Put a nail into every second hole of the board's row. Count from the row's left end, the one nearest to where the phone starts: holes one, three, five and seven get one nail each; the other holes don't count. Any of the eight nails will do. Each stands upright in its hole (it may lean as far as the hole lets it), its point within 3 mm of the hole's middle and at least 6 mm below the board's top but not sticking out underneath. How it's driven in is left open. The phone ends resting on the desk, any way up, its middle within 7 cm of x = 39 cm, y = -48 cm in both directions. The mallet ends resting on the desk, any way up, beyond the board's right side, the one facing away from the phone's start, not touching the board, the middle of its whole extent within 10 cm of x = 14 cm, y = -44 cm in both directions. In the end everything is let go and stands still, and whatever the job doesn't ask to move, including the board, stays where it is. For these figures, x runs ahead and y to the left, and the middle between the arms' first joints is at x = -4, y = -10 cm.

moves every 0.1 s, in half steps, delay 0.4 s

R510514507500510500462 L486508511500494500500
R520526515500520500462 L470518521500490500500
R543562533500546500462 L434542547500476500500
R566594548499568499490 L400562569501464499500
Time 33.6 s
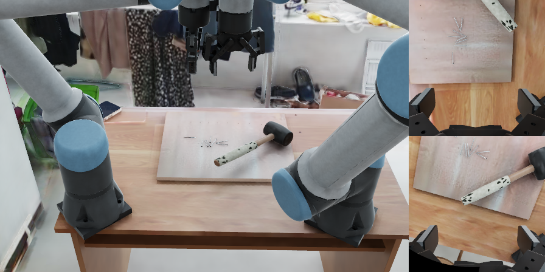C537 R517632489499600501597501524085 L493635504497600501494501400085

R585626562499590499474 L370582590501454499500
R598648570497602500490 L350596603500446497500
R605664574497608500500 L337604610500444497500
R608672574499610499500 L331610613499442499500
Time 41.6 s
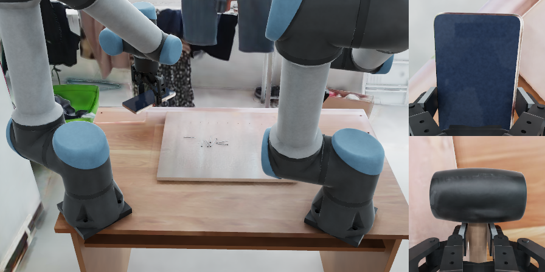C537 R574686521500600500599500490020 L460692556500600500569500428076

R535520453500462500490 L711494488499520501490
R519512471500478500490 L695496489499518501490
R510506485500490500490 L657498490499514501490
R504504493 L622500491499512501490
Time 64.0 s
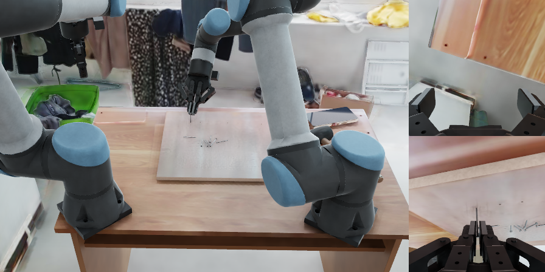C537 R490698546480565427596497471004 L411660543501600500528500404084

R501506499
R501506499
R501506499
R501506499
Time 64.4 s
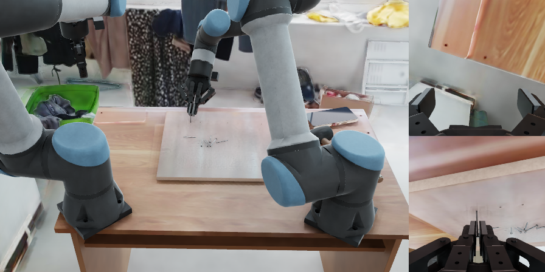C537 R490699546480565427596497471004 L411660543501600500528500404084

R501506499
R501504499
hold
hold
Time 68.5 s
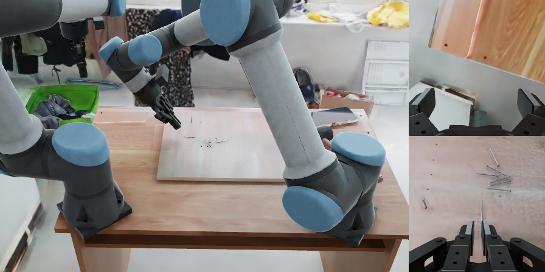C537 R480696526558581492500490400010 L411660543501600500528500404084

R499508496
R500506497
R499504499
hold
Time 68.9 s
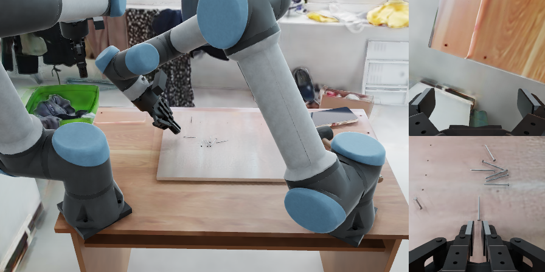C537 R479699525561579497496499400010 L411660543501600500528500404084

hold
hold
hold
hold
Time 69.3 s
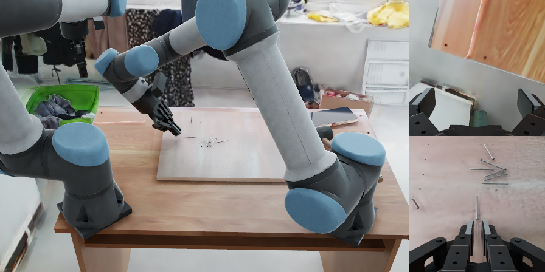C537 R479701524562579497495499400010 L411660543501600500528500404084

R507498502
R516498502501504501500
R524500502
R532502502
R534504501
R534504501
R528506501
R523506500
R516506502
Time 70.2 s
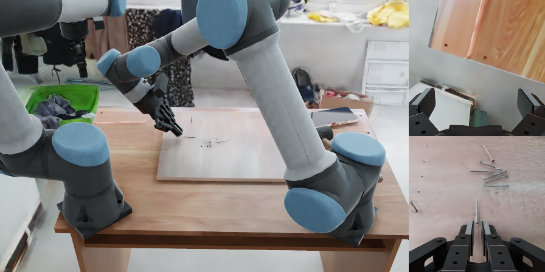C537 R481701524562579496495500400010 L411660543501600500528500404084

R511506503
R508502503
R506500503
R506498503
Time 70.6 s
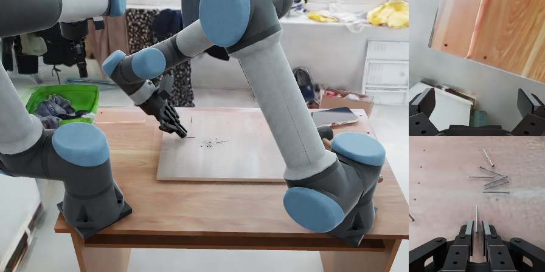C537 R484702524562579496494500400010 L411660543501600500528500404084

R504498501
R504498501
R504498501
R504498501
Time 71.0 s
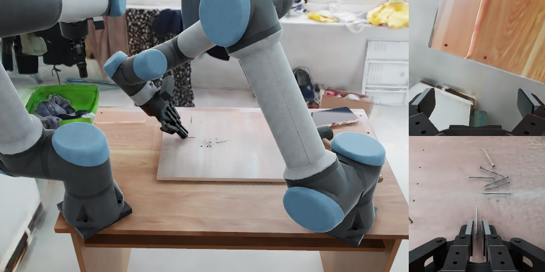C537 R485703524562579496494500400010 L411660543501600500528500404084

R501498501
hold
hold
hold
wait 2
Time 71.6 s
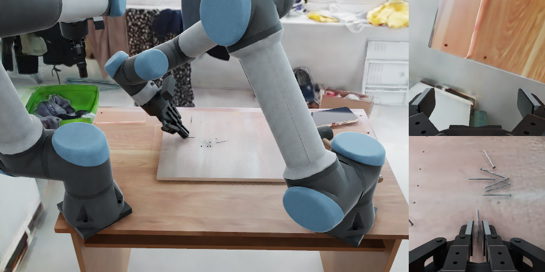C537 R486703524561579496494500400010 L411660543501600500528500404084

hold
R499502499
R499504499
R499504499
R499504499
R499504499
R499504499
R499504499
R499504499
hold
hold
hold
hold
hold
hold
hold
hold
hold
R500502500
hold
hold
hold
R500504500
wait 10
R500504500500500500490
R500504500500500500490
R500504500500500500490
hold
R501498499
hold
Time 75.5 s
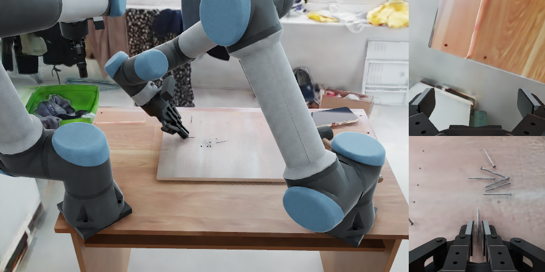C537 R486703524561579496494500400010 L411660543501600500528500404084

hold
hold
hold
hold
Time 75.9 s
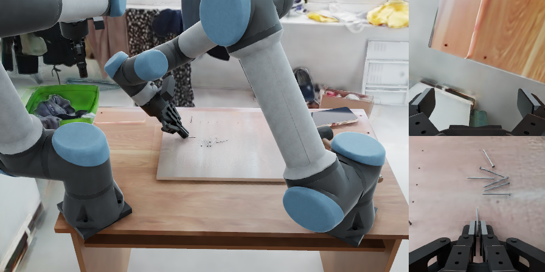C537 R486703524561579496494500400004 L411660543501600500528500404084

hold
R508484500490492501496
R517470503479486504496
R541456511450464509496
R562446518425444514496
R582446527401426524496
R597448531385414530496
R607454536379406542496
R612458539375404549496
R617462543376402559496
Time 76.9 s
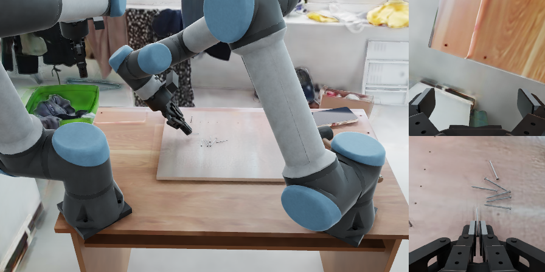C537 R489700525560579490507483402004 L411660543501600500528500404084

R624464548376402567496
R629470553377400577496
R633474558377400585496
R639482563378400595496
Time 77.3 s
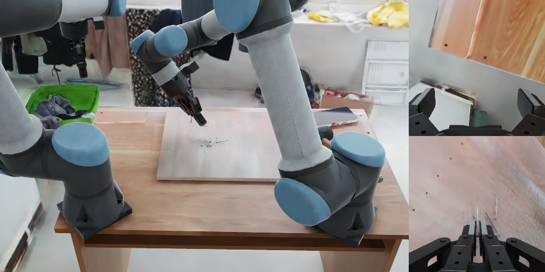C537 R500695529556578473544445429004 L411660543501600500528500404084

R643492568378400604496
R636506566388410603496
R628518563399418600496
R605526551418436585496
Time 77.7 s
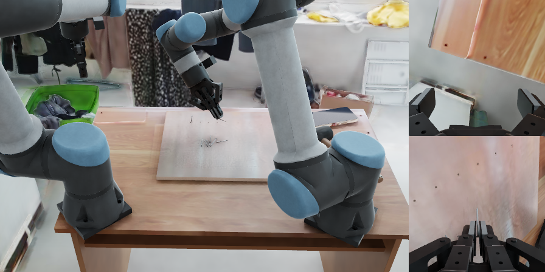C537 R513692534550575457576438480004 L411660543501600500528500404084

R583532540438452568496
R556526526461470546496
R534518515478484526496
R520510509488492514496
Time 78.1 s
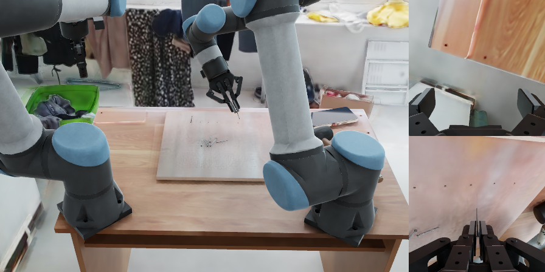C537 R527692540542570441591470529004 L411660543501600500528500404084

R510504504494496506496
R506502503
R504500501
R504500501
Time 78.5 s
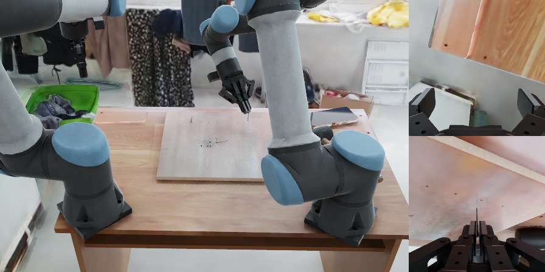C537 R534696544536566434589498546004 L411660543501600500528500404084

R504498501
hold
hold
hold
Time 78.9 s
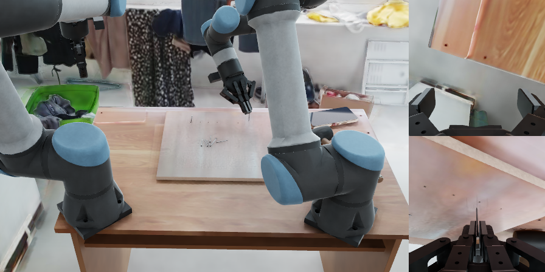C537 R535696544536565433588500548004 L411660543501600500528500404084

hold
hold
R499502501503500497496
R499506501504500493496
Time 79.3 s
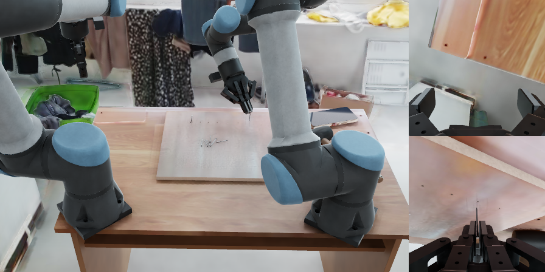C537 R535696544536565433588500548004 L411660543501600500528500404084

R499506501503500494496
R497508500
R496508499
R496508499
R496506499
R497506497
R499504499
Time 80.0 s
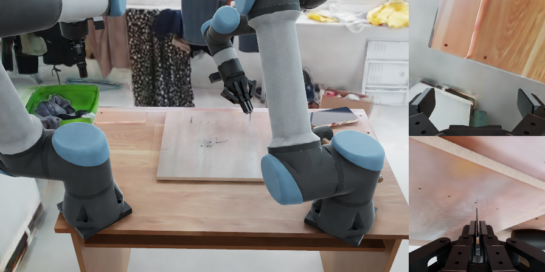C537 R536696545537565434588497547004 L411660543501600500528500404084

hold
hold
hold
hold
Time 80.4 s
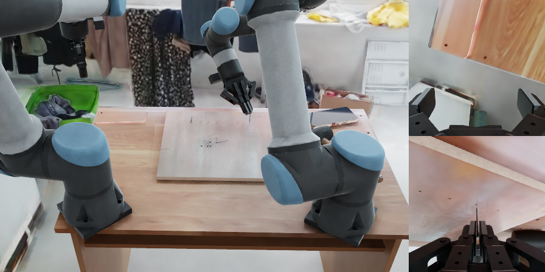C537 R535697545538565434588497547004 L411660543501600500528500404084

hold
R500500497
R500502497
R500502500
R500504500
hold
R500504500
R500504500
R500506500
R500506500
R500508500
R500506500
R500508500
R500508500
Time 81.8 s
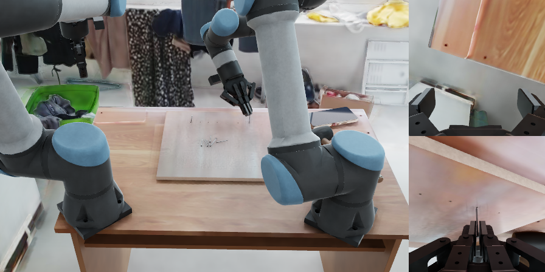C537 R535698545538565434588497548004 L411660543501600500528500404084

R500508500
R500506500
R500506500
R500506500
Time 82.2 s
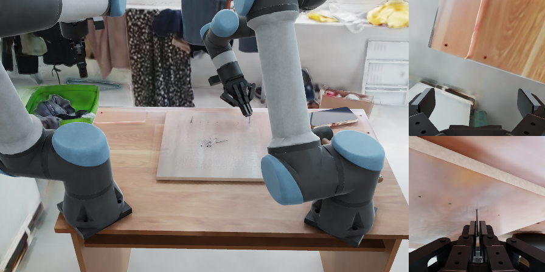C537 R535699545538565434588497548004 L411660543501600500528500404084

R500508500
R500506500
hold
hold
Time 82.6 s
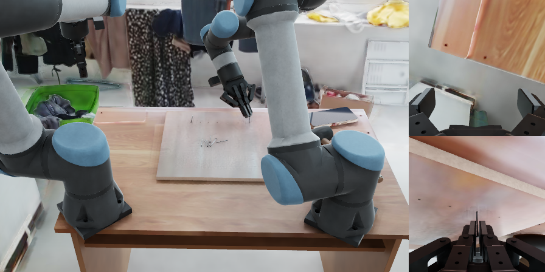C537 R535700545538565434588497548004 L411660543501600500528500404084

hold
hold
hold
R500500500500500500514
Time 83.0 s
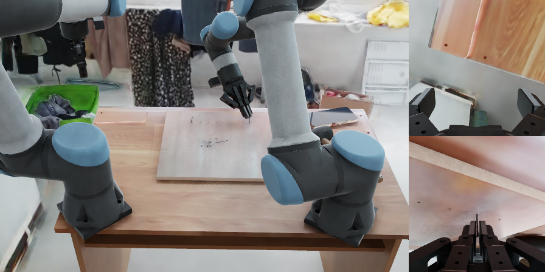C537 R535700545538565434588497548004 L411660543501600500528500404084

R500500500500500500506
R500500500500500500506
R500500500500500500506
hold
hold
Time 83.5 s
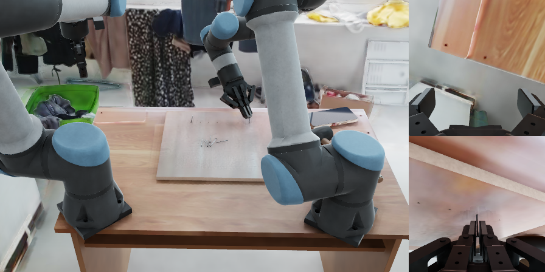C537 R535701545538565434588497548004 L411660543501600500528500404084

hold
hold
hold
hold
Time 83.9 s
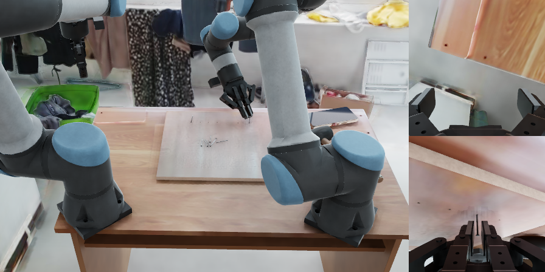C537 R535701545538565434588497548010 L411660543501600500528500404084

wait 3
R490486507498496510500
R480472514494490520500
R463460511483474552500
R449450508474458583500
R441450496470442610500
R437454486471430628500
R440460478475424638500
R443466469480420644500
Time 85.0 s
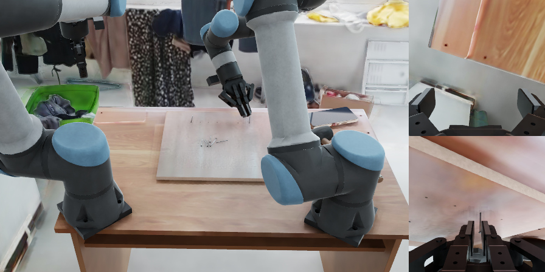C537 R533699545535566433586507551010 L411660543501600500528500404084

R448474464489416647500
R450480459497416647500
R456486457506414647500
R458492454514414647500
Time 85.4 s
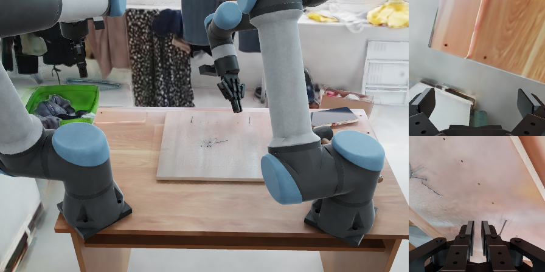C537 R527695544521569431561545565010 L411660543501600500528500404084

R461502451524412646500
R464510448531414645500
R467524448536420635500
R470534451540426625500
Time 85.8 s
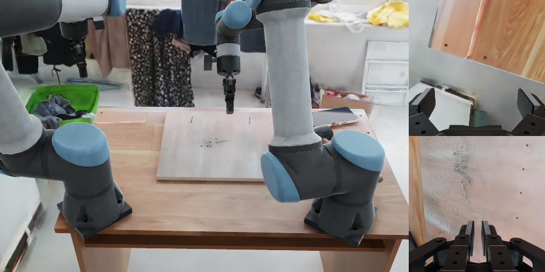C537 R520692538499573431491568572010 L411660543501600500528500404084

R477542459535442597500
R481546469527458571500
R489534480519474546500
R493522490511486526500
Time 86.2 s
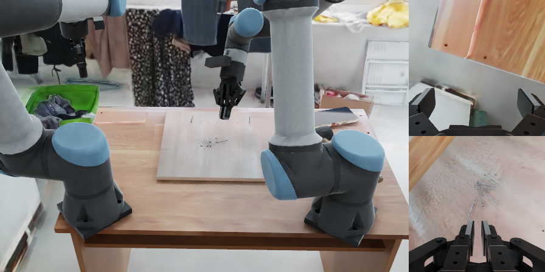C537 R516694533481572434438543566010 L411660543501600500528500404084

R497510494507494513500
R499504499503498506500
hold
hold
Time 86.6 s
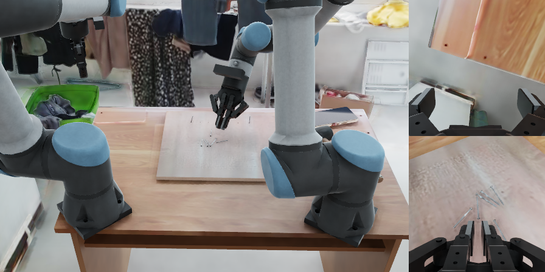C537 R513699527467571437414504551010 L411660543501600500528500404084

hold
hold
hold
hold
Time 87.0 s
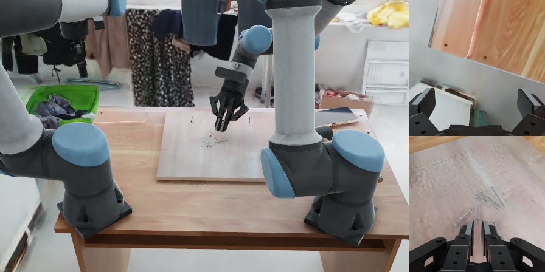C537 R512700527465570438413500549010 L411660543501600500528500404084

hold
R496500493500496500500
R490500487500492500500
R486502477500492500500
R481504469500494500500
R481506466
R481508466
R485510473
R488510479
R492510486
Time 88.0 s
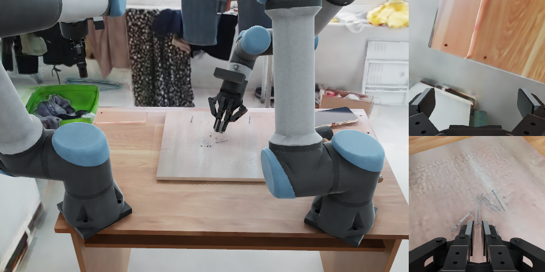C537 R511701525466570437412500547010 L411660543501600500528500404084

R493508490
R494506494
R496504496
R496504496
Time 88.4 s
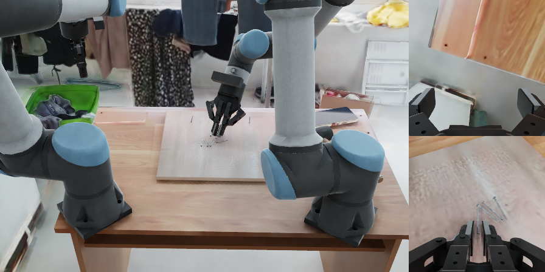C537 R510702522467570437412500547010 L411660543501600500528500404084

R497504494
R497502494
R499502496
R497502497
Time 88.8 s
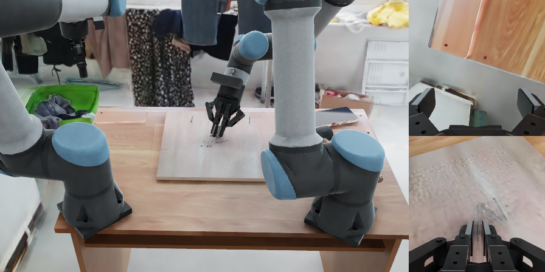C537 R509702521467570437412500547010 L411660543501600500528500404084

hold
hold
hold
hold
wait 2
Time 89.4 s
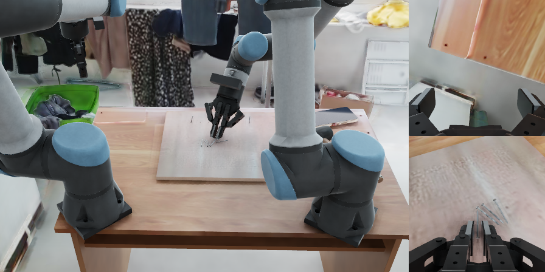C537 R509703521467570437411500546010 L411660543501600500528500404084

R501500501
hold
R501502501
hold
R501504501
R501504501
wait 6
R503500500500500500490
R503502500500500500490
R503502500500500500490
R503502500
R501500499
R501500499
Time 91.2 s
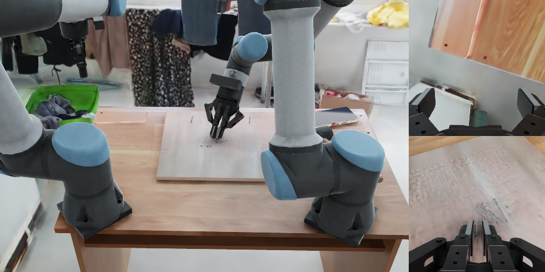C537 R509703521467570437411500546010 L411660543501600500528500404084

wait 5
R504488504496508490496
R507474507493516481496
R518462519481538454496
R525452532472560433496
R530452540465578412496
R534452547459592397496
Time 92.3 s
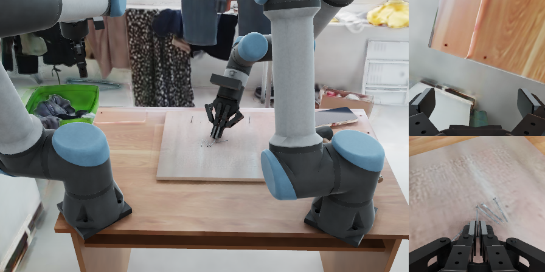C537 R509703521467570437412501547004 L411660543501600500528500404084

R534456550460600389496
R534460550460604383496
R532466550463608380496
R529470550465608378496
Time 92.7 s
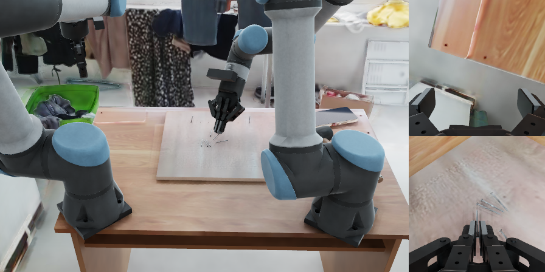C537 R511699524471571436427527563004 L411660543501600500528500404084

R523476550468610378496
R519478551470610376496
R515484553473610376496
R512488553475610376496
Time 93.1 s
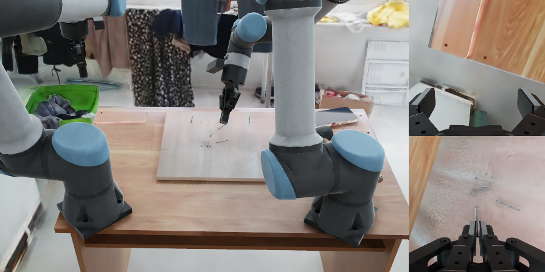C537 R516694529477572435480562576004 L411660543501600500528500404084

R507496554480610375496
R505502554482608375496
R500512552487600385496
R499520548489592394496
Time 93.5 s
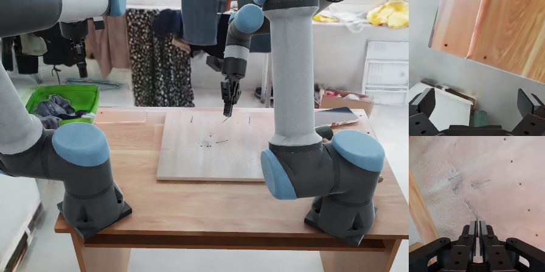C537 R518692535485573434547564561004 L411660543501600500528500404084

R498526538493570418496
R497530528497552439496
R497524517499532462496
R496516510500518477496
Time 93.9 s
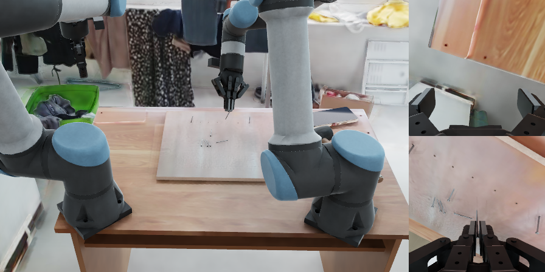C537 R520692542492574433592531524004 L411660543501600500528500404084

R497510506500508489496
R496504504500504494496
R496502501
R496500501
